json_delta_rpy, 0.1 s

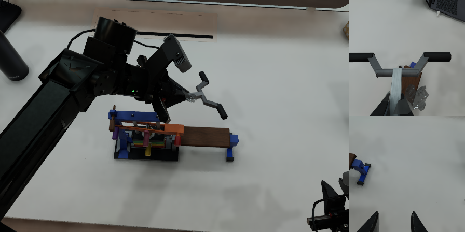R 285 -284 209, 80 15 -59, 19 -98 0, 31. L 448 -7 228, 15 -79 -59, -91 -35 22, 10. Camera 149 0 765, 42 2 -91, 5 -100 0

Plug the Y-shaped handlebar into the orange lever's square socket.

{"right": {"position": {"x": 0.7, "y": 18.0, "z": -0.1}, "rotation": {"roll": 1.0, "pitch": 3.2, "yaw": 6.0}}, "left": {"position": {"x": -27.3, "y": 2.8, "z": 1.1}, "rotation": {"roll": 1.3, "pitch": 2.2, "yaw": -1.6}, "grip": 0.00}}
